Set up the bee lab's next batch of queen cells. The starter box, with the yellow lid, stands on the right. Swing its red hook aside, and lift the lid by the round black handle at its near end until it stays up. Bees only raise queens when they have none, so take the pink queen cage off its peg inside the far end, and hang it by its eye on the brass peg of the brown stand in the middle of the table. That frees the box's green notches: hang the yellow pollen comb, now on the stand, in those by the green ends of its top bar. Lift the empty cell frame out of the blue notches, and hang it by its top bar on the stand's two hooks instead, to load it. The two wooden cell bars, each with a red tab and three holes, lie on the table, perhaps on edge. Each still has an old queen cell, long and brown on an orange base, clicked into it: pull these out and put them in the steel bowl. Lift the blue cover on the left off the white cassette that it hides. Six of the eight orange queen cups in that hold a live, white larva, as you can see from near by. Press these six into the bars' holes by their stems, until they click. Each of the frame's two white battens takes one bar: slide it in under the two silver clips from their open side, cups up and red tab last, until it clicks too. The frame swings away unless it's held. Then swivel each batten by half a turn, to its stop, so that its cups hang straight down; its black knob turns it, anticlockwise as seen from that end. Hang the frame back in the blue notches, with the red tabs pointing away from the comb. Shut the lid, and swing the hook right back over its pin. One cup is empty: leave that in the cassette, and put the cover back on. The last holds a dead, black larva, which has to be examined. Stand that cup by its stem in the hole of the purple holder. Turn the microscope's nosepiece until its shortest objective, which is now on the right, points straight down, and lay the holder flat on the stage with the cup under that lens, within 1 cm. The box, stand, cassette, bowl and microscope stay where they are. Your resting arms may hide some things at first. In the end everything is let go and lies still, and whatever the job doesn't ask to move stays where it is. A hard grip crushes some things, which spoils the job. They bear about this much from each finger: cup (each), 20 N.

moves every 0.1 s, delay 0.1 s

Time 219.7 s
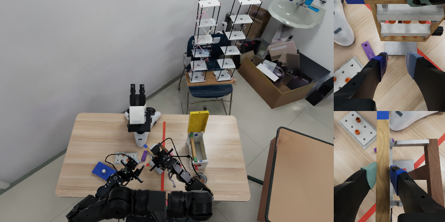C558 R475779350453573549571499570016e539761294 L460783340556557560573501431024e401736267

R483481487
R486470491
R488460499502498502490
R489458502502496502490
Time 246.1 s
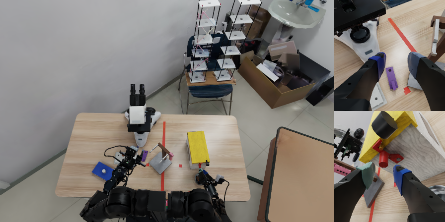C558 R545797337471518594568573507025e556747250 L457778363540540582589504454032e411751273

L498492534508489496500
L500492536509489496500
L500494532507490497500
Re508496505 L502496531507490497500
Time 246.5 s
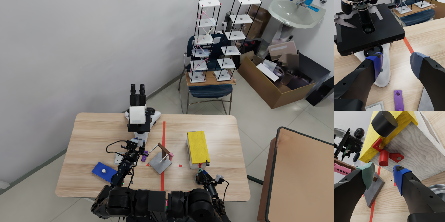C558 R544797337471518594568573507025e557747250 L456774377529528592595503469036e419758280

Re509495505 L504498530508490497500
L505500525506491497500
L503500518504494498500
L504501515504495499500
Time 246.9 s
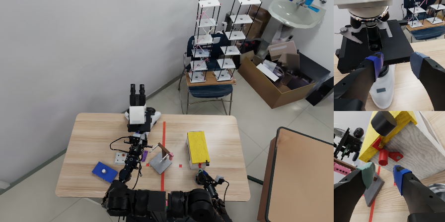C558 R544797337471518594568573507025e558746251 L457773387517518597598501482036e428762287

L504502513504495500500
L506503510503496500500
L504502508503497500500
Re506497504 L504502508503497500500
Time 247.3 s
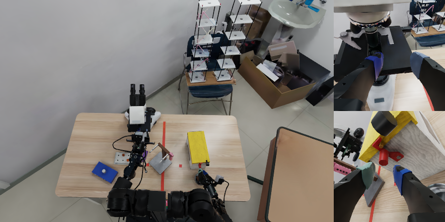C558 R544797337471518594568573507025e559746251 L459774392511513598599501488036e433764291

Re506497504 L503502508502497500500
L504501507502498499500
L503501507503498500500
L502501505
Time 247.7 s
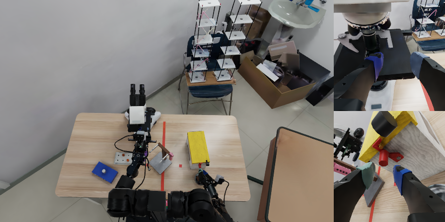C558 R544797337471518594568573507025e560745252 L460775395508510599600501492036e436764293

L501501502
hold
hold
hold
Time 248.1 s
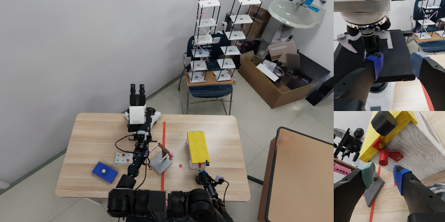C558 R544797337471518594568573507025e560745252 L460775395507509599600501493036e437764294

hold
L500499511
L499499521
L500498524500501499500
L500499523
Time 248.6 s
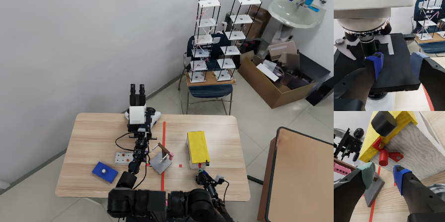C558 R544797337471518594568573507025e560745252 L460775401507509599600502493036e438763298

L499500519
L499500515
L495501509500499499500
L492501506500498499500
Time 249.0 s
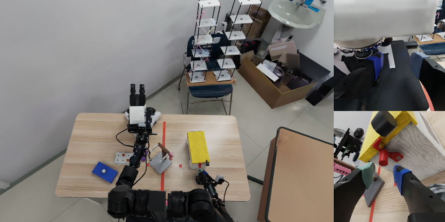C558 R544797337471518594568573507025e560745252 L460775407508509599600502492036e441761304

L488501503500497499500
L486501501500496499500
L483500503500495499500
L479499504500493500500
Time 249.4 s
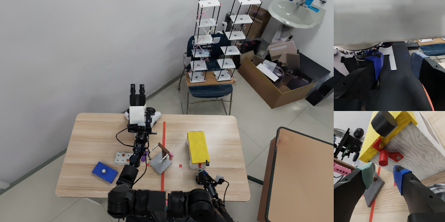C558 R544797337471518594568573507025e560745252 L460775408508508599600501492035e441760305

L475499505499493500500
L473499505500493500500
L471498505500494500500
L469498504500494500500
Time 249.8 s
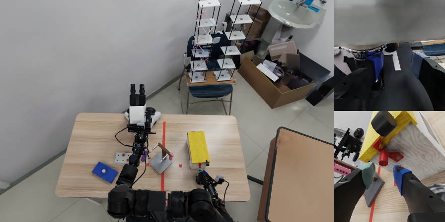C558 R544797337471518594568573507025e560745252 L458776409507509599600501493035e441760306

L472497503500493500500
L473497503500493500500
L476497502501494500500
L477497501501495500500
